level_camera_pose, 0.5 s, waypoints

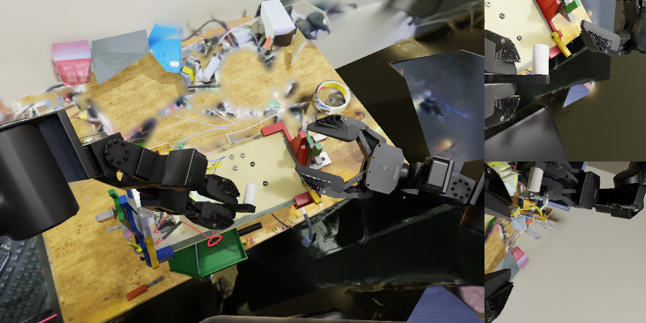R 105 549 272, -96 -5 29, 29 -34 89, 64. L -22 593 175, 67 74 -5, -18 9 -98, 11. Camera 823, 0 91 41, 100 0 0
R526637318404495529529466589064 L495648294567574495482509402011

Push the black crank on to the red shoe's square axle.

L503646309575565495475523406000
